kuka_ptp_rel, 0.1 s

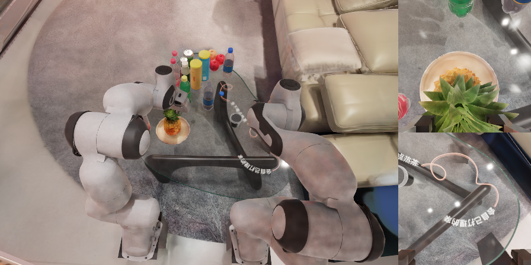R joints 7 -31 -14 -152 -8 120 83, 362 -296 307, -2 1 -100, -62 -78 0, 78. L joints -7 7 -4 -131 0 139 49, 521 150 203, 1 -1 -100, -26 -96 0, 40. Camera -181 -21 1175, 51 2 -86, 4 -100 0

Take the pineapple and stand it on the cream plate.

R: PTP_REL {A1 0.04, A2 -0.05, A3 -0.05, A4 -0.03, A5 -0.13, A6 0.12, A7 0.24}
L: PTP_REL {A1 -0.02, A2 -0.06, A3 -0.02, A4 -0.08, A5 0.00, A6 0.02, A7 -0.04}
L: GRIP(0.0)
